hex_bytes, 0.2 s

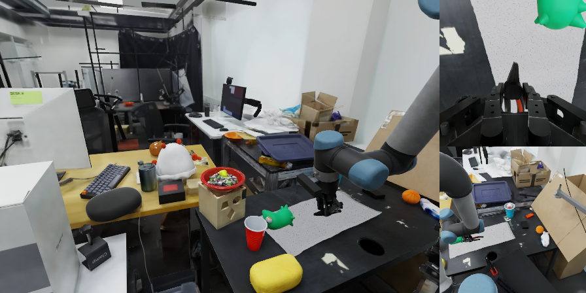R 378 464 639, 22 96 19, -29 -12 95, 27. Camera 579, 0 34 94, 100 -1 0

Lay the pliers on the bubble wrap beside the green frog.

A9474C7857BC81E701FFC
